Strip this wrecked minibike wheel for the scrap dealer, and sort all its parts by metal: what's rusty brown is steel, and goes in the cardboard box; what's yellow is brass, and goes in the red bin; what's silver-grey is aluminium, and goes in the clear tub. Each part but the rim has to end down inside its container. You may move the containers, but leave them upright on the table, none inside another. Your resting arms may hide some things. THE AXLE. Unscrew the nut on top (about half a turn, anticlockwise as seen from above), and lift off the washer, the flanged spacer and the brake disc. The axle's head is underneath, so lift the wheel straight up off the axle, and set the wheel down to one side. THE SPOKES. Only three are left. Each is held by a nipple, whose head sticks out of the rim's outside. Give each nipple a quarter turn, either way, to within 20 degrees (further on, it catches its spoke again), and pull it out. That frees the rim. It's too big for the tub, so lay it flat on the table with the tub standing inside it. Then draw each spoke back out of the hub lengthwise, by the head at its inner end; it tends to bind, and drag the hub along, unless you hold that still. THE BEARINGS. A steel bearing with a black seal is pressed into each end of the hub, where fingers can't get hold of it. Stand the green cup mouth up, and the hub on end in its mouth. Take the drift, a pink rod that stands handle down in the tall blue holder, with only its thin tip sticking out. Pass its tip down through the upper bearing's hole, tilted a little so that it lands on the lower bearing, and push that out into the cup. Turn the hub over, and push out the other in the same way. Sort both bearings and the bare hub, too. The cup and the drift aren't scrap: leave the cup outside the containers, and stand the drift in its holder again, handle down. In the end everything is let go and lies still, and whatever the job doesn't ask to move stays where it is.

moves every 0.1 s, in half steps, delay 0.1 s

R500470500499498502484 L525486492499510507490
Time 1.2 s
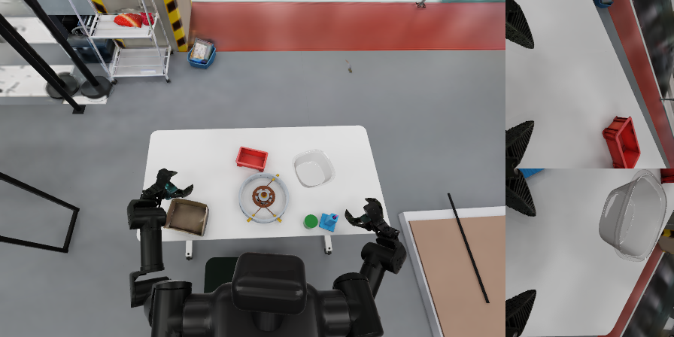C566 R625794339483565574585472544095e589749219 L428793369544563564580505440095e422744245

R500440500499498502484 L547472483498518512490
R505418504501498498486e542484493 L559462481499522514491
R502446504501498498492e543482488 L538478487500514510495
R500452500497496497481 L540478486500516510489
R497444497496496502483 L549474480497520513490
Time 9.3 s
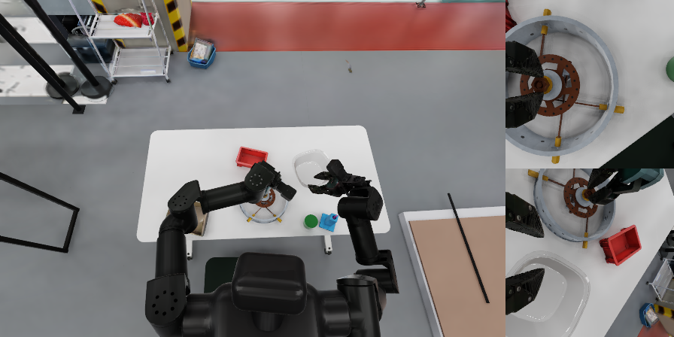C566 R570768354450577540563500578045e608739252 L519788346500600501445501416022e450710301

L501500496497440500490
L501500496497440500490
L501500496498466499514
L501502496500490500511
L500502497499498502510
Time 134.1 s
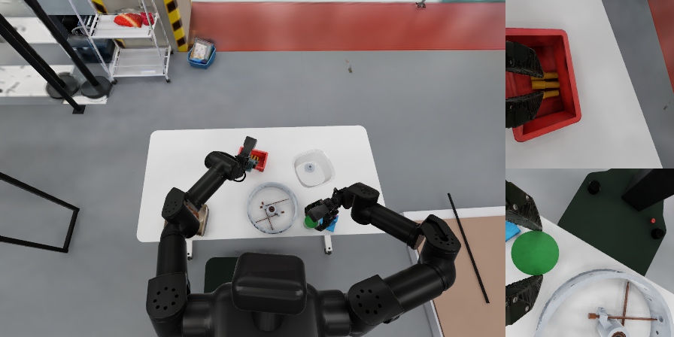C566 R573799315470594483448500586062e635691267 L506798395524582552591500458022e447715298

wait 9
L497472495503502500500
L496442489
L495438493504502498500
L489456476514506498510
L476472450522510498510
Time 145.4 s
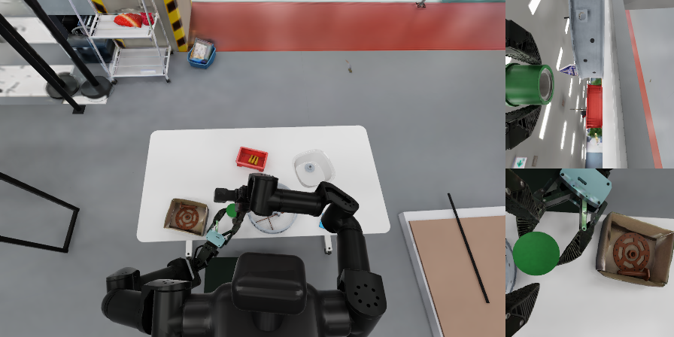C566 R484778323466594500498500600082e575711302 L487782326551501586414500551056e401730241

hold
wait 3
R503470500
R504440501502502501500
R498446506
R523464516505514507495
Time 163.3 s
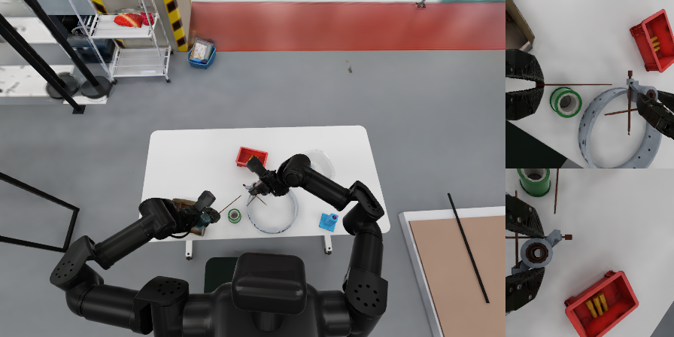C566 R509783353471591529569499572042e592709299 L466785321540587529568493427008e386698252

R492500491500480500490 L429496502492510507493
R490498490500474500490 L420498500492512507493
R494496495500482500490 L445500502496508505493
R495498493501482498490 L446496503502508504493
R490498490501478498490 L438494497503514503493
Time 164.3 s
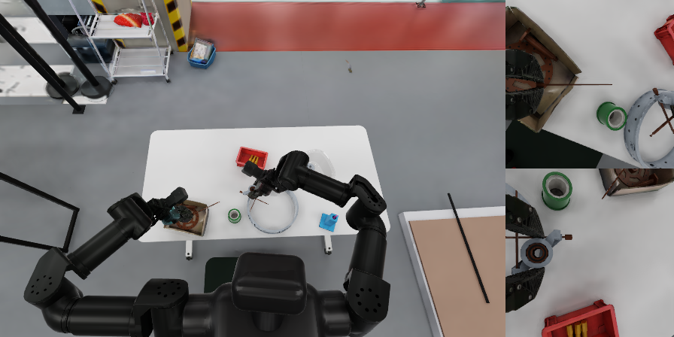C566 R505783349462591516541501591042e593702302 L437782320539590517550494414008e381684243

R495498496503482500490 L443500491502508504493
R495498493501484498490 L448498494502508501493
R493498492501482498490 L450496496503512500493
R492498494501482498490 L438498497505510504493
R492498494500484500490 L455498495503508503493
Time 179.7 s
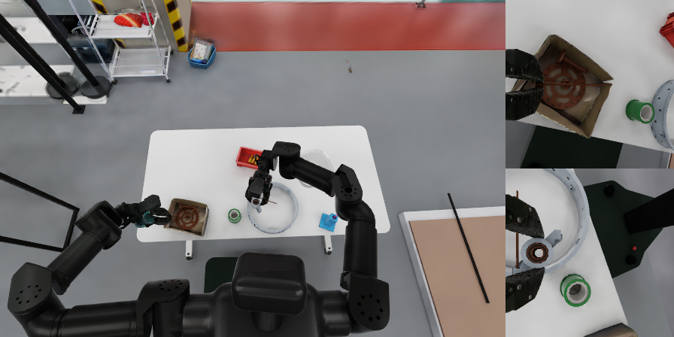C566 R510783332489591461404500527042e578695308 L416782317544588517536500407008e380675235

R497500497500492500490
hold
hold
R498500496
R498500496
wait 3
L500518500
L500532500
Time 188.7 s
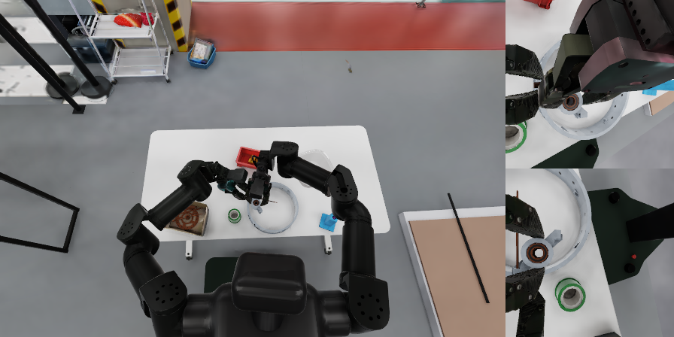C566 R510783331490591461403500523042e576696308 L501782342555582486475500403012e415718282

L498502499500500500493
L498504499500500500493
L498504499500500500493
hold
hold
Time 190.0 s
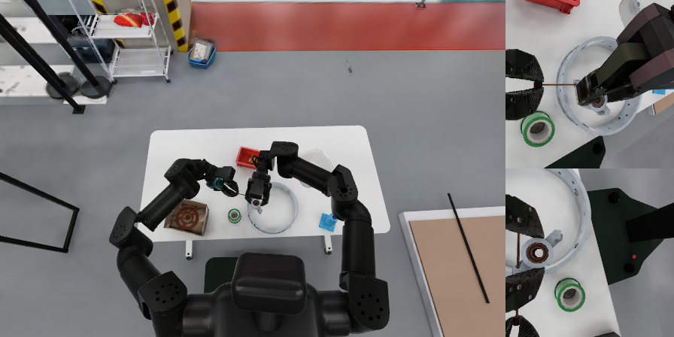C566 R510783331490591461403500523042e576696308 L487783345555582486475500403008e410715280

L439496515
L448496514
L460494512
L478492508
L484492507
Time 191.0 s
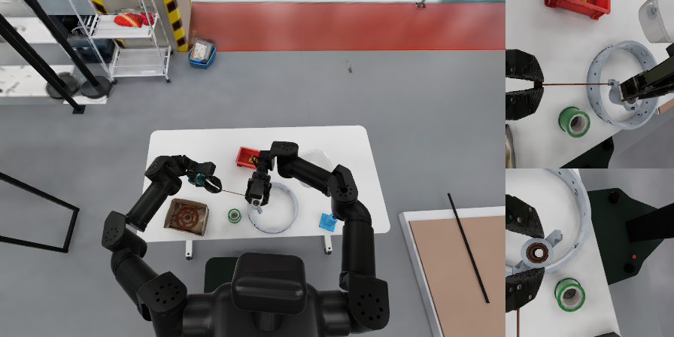C566 R510783331490591461403500523042e576696308 L469784349555582486475499403008e407713278

L487492507
L489492507
L495492506
L502492504
L503492503
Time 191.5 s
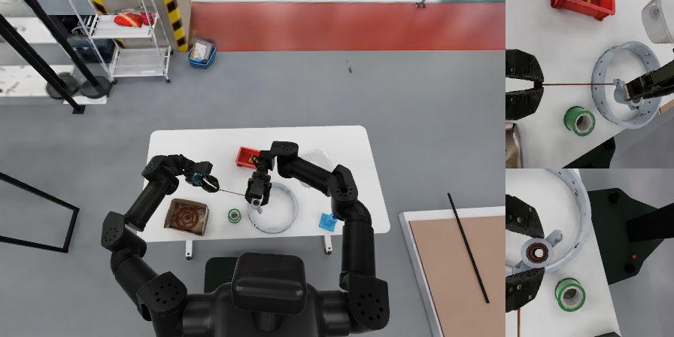C566 R510783331490591461403500523042e576696308 L466784350555582486475499403008e407713278

L505492504
L505492504
L505492504
L504492501
L503496500
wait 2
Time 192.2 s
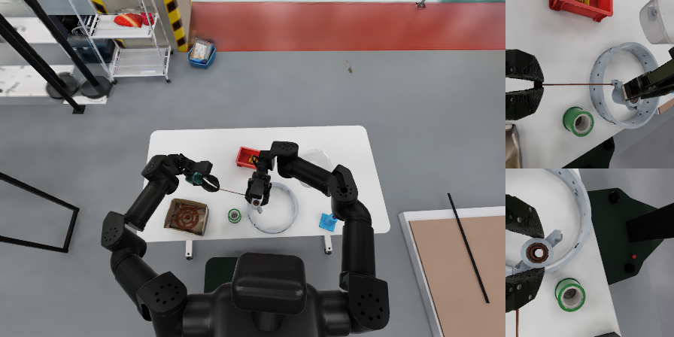C566 R510783331490591461403500523042e576695308 L467783350555582486475500403008e406712277

hold
R471496495507504498490 L474498484500490503493
R443492491517510495490 L448496469499482504493
R427488482519508495490 L433502456498478506493
R452490487512504497490 L457504468499486504493
R452492487512504497490e484504500 L458502466499488504493
R442492489518510494490e477506500 L449500464501482506493
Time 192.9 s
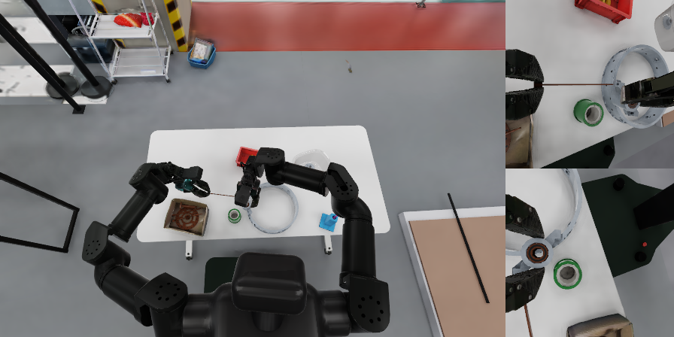C566 R498781331492596475406500533042e574691309 L456781343554584493489499401008e395707266

R420490475518508497490 L434502457499478507493
R442492479511504499490 L455502467499486504493
R476496491 L455504467498486506493
R496498499 L448502463498482506493
L435502456499480507493
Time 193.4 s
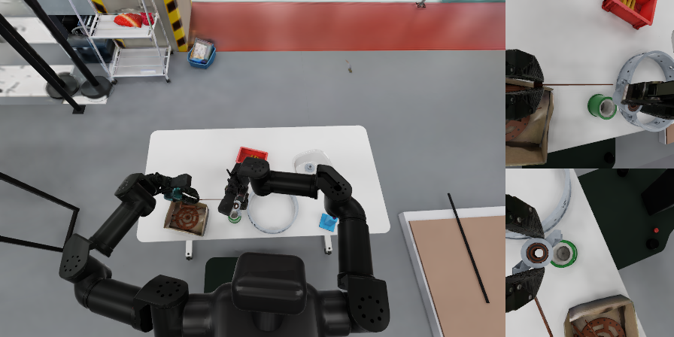C566 R487780328493598483407499537042e569692309 L444781336551586501504499400008e388700256

Re500514497 L455502467499486504493
Re501516496 L456502465498486506493
R497504495 L448500463498482506493
L437502457498480506493
L454504468499486504493
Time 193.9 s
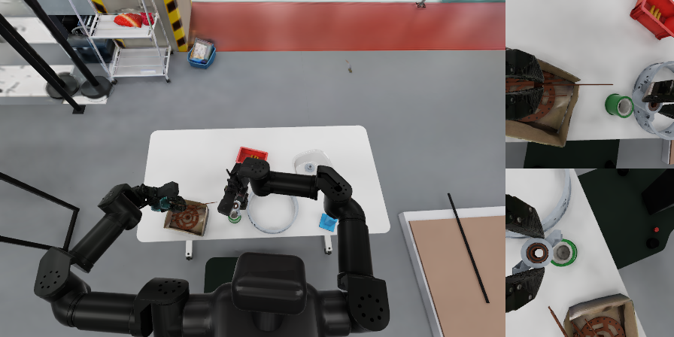C566 R487780328492598484407499537042e570693309 L431780328546588508519499402008e382690246

L463504470499488504493
L467502474499490504493
L467502474499490504493
L476504478497492503493
Re503514497 L479504481497494503493
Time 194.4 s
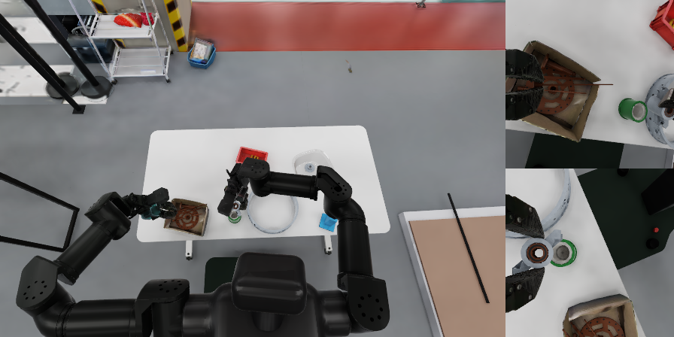C566 R487780328493598483407499537042e570694308 L421780322542590513530500405008e381680239

Re503514497 L483504486499494502493
L486504486
L487504487499496502493
L486504489
L487502487499496502493
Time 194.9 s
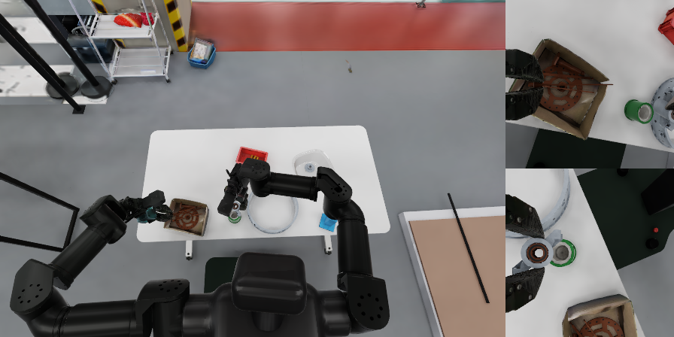C566 R487780327492598483407499537042e570695308 L417780319540590514534500406008e381677237

L490504490
L495504493
L498504496
L500502497
L500504497
L500502497
hold
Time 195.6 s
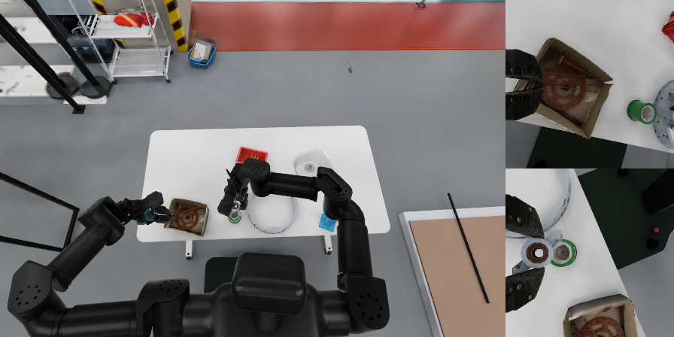C566 R487780328493598483407499537042e570695308 L416780318540591514535500406008e380676236

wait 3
R493510479 L500518500
R486520460 L500534500
R487518462 L498530499
R492520478 L498530499
R493522492 L499534502502498501493
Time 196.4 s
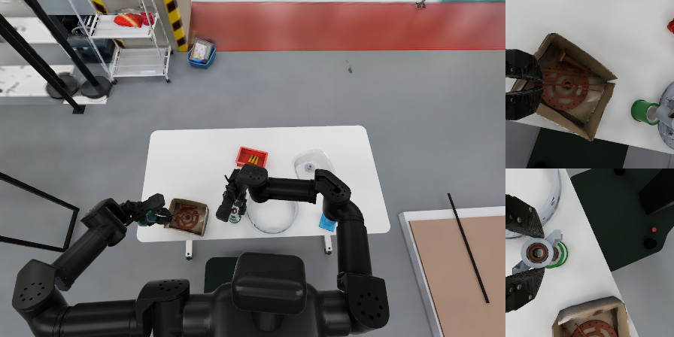C566 R485783323492598484407499537042e570698308 L416786318540591515535500406008e381679237

R496520492e495522493 L501530498
R496512492e497522495 L500524500
R495508491 L497520503
R496506492 L500520500
R497504495 L499518502
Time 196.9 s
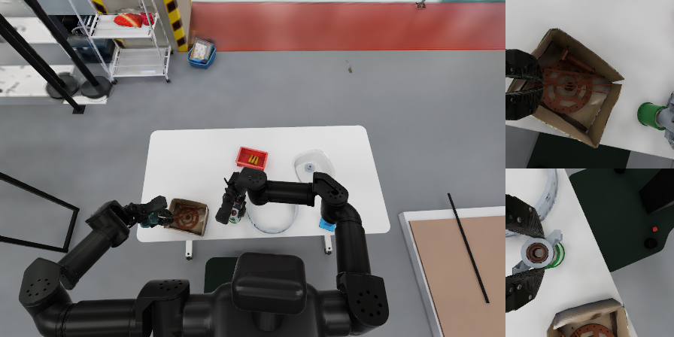C566 R485786322493598483407499537042e569701307 L416791318539591515536500407008e381682239

R495504493 L499516502
R494504488 L499510502
R491504483 L499504502
R493502484
R495500491 L499500502500500500514
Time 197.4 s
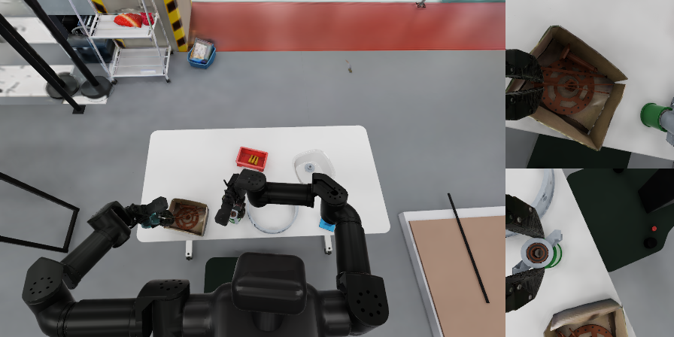C566 R484787320493598484407499538042e569701306 L416794318539591515536500407008e381683239

R498500493e498512496 L500500500500500500511
R497500495e498512496 L500500500500500500509
R495500493
R498500496
hold
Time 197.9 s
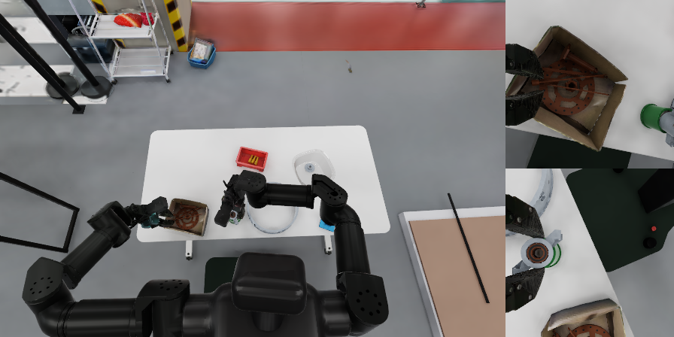C566 R484787320493598484407499537042e569703306 L416794318539591515536500407018e381683239

hold
R498500499500498500515
R498500499500498500515
R498500499500500500514
R502500501500502500507
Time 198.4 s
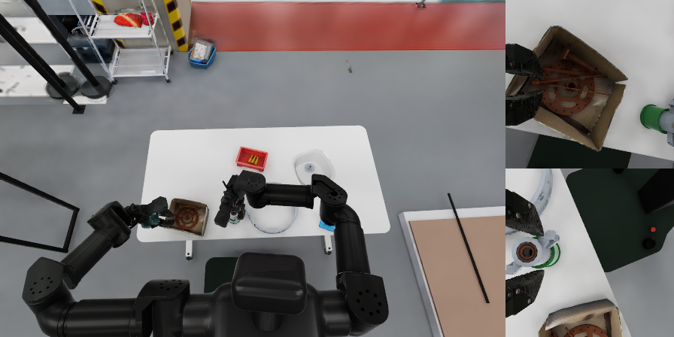C566 R484787319493598483407499536052e569703306 L416794318539591515536500407018e381683239

hold
hold
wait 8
R504470501 L500472500
R507440503499502502500 L500446500
R527442517498514509500 L498434506
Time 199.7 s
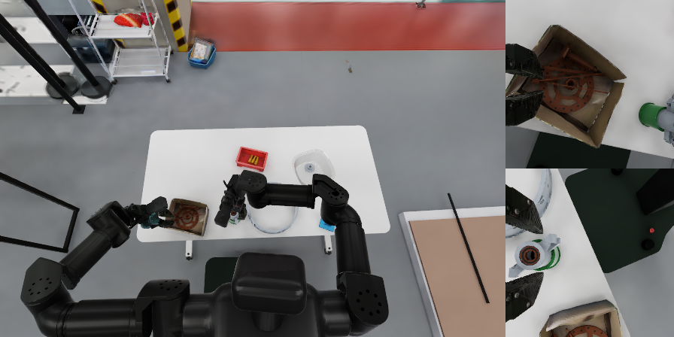C566 R485784319493598483407500537056e571702306 L416791317540591514536499407018e381682239

R551462526496524515500 L499438504
R557480522496522512500 L499452502
R555486518494522513496e577518477 L497474503
R557486518493524515500e582522468 L499492502
R553492520494522513500
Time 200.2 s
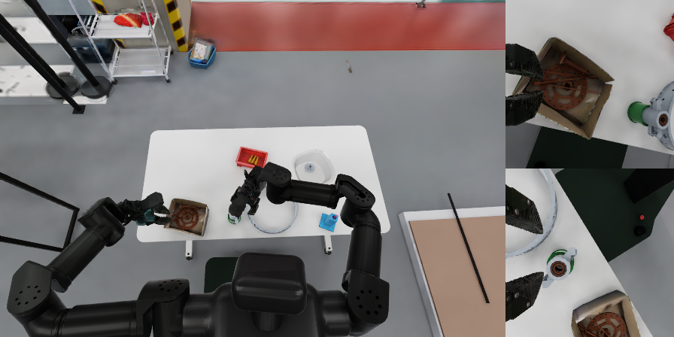C566 R498776325477596482417491556054e590701302 L416781318539591515536500407018e380675236

R550490517494522513495
R557488518493524515500
R555490521496522512500
R553490520496522512500
R557486518493524515500
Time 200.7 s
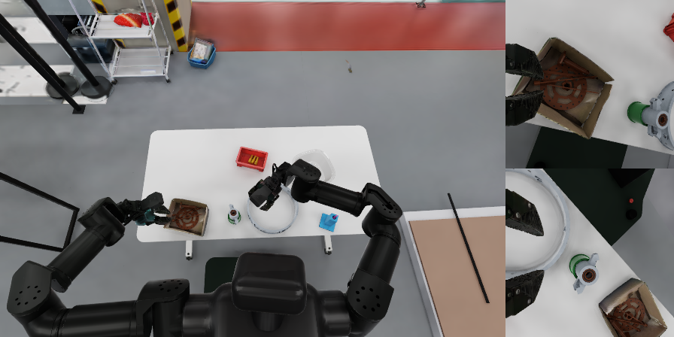C566 R510773329464592483430485570050e606703295 L416780318539591515536500407018e380675236

R555490521494522513500
R552490521496524515495
R557490522495528516495
R549494519495522509500e537506460
R546494519497524510495e533508459
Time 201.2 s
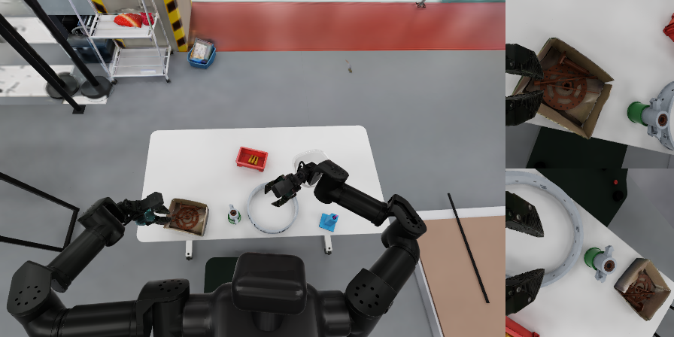C566 R526770335450586489450481585046e621702283 L416780318539591515536500407018e380675236

R551492526496532515500
R566496533496538512495
R559496532496538512500
R550498527497538510500
R549502529497540510500
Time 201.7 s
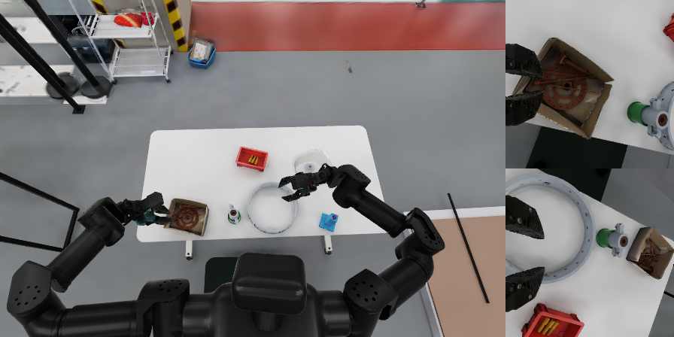C566 R539769343439579505482480596041e629701273 L416780318539591515536500407018e380675236

R540502527498538509500
R540504530498538506500
R532504528499538507500
R529506528499540507500
R526508526497538503500
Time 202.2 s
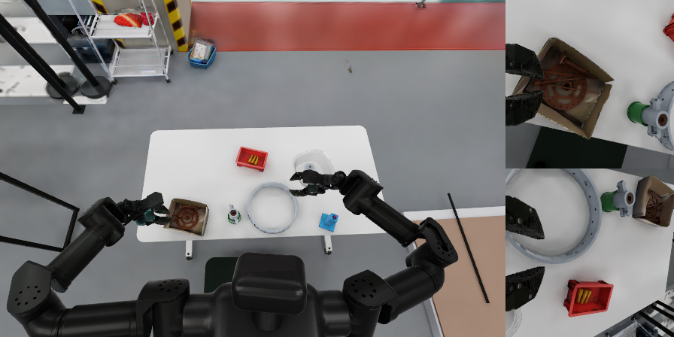C566 R548770351440575527519480596041e633700266 L416780318539591515536500407018e380675236

R522508527499538502500e499516489
R516508528500538503500e496522492
R510512523499538504500
R508512525499538502500
R504510527499538502500
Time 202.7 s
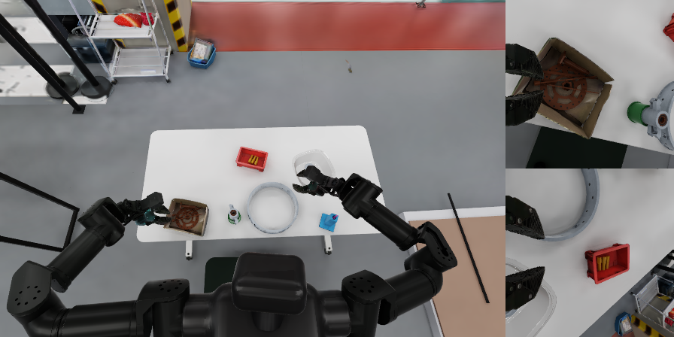C566 R555773359453575547552481583041e632704264 L416780318539591515536500407018e380675236

R502510527500538503500
R504512527500538503500
R506514525499538502500
R507512526499538502500
R500506516499522502500
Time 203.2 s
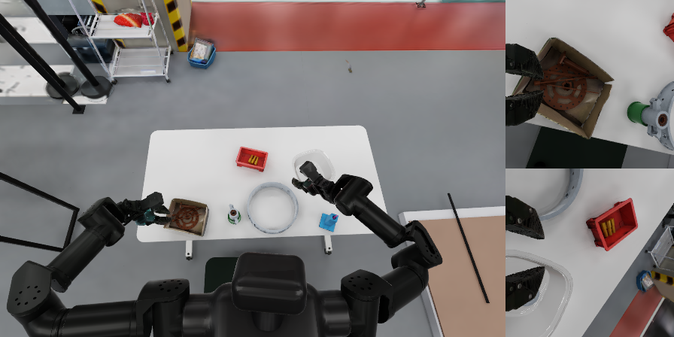C566 R557775366470575560576480562041e627711267 L416780318539591515536500407018e380675236

R502508514499520502500e472538506
R505508519500524500500e467542507
R499510514497522503500
R498506509499514502500
R501504508499512502500
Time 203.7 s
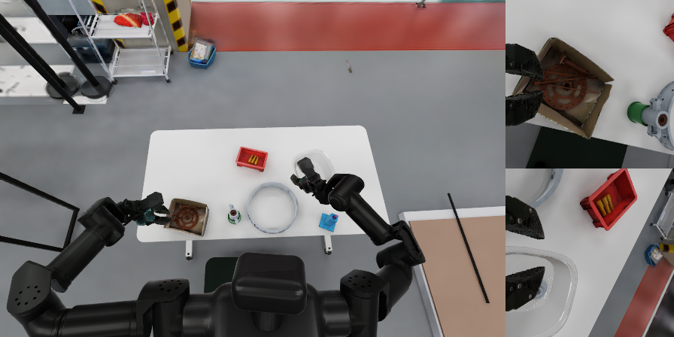C566 R559777370483575564587480546041e620720269 L416780318539591515536500407018e380675236

R501506508499514502500
R503508512502518501500
R501508511499518502500
R498508509499514502500
R497502507500508503500
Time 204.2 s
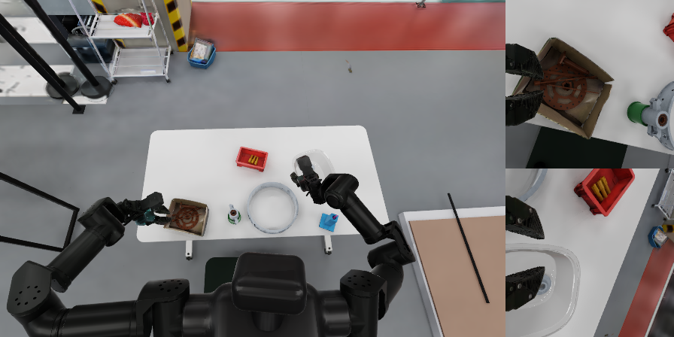C566 R560778372492575566592480534041e616724270 L416780318539591515536500407018e380675236

R496502502
hold
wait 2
R498518499
R497532497500498500500
R498540493
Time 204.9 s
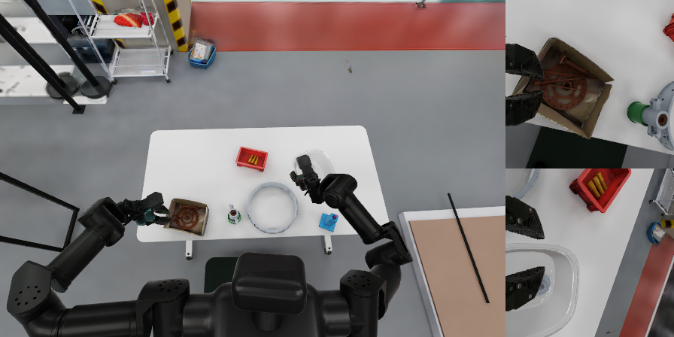C566 R560780373492574567593481532041e615725270 L416780318539591515536500407018e380675236

R501530496
R503524497
R501520498
R501520498
R501518498
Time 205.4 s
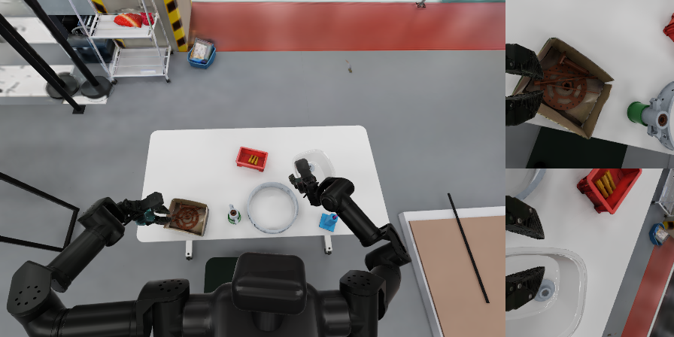C566 R560786372492574566592481533041e615726269 L416780318539591515536500407018e380675236

R500518497
R498518499
R498512499
R498506499500500500460
R498502499500500500460
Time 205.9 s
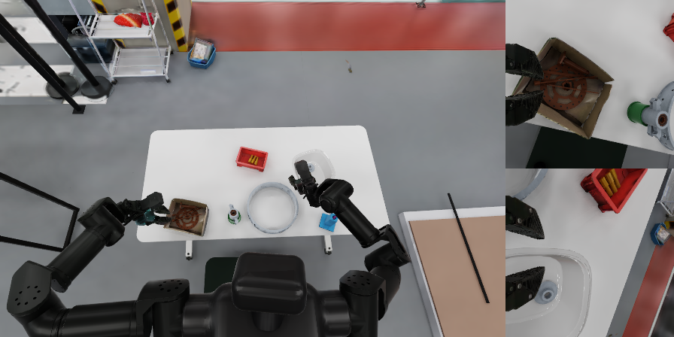C566 R560790372492575566592481533036e614727268 L416780318539591515536500407018e380675236

R498502499498500499469
R498500499500500500488
R497500500500500500488
R500500500500500500488
hold
